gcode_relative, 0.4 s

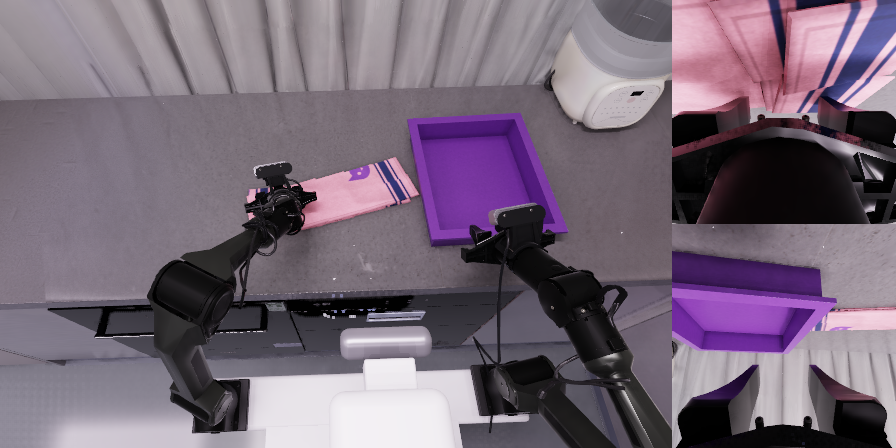R 253 -253 170, 80 13 -59, -16 99 -1, 45. L 447 168 30, 68 18 -72, -19 98 6, 59. Camera -86 43 817, 50 -1 -87, -5 -100 -2

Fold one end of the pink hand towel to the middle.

T1 G91 G1 X0.0 Y0.0 Z0.0 A0.0 B0.0 C0.0 S45.3
T2 G91 G1 X0.1 Y-0.3 Z0.1 A0.0 B-0.1 C-0.3 S0.0
